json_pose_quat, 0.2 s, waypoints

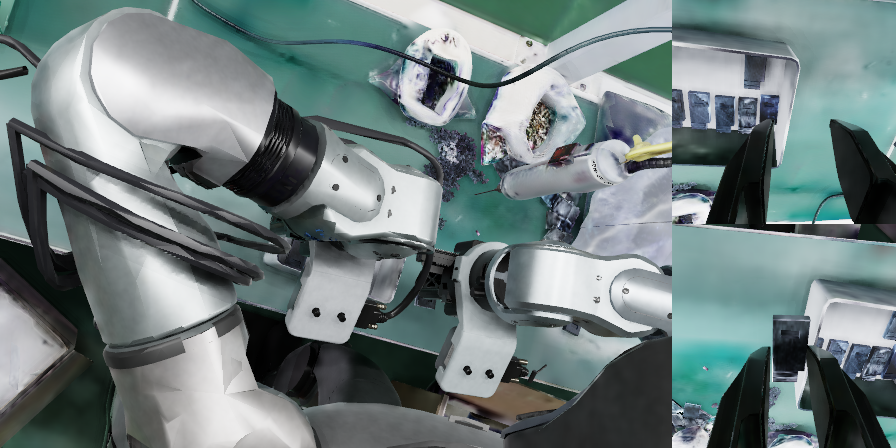R 162 -58 91, -2 0 -100, -9 100 1, 18. L 170 83 96, -2 11 -99, -10 99 11, 32. Camera 72 229 689, 18 -28 -94, 28 -90 32
{"right": {"position": [0.162, -0.058, 0.091], "rotation": [0.012, 0.043, -0.999, -0.003], "gripper": 0.018}, "left": {"position": [0.170, 0.083, 0.096], "rotation": [0.005, 0.053, -0.997, -0.055], "gripper": 0.032}}

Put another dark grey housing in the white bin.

{"right": {"position": [0.169, -0.009, 0.088], "rotation": [0.006, -0.004, -1.000, 0.000], "gripper": 0.012}, "left": {"position": [0.171, 0.143, 0.093], "rotation": [0.011, 0.155, -0.987, -0.033]}}
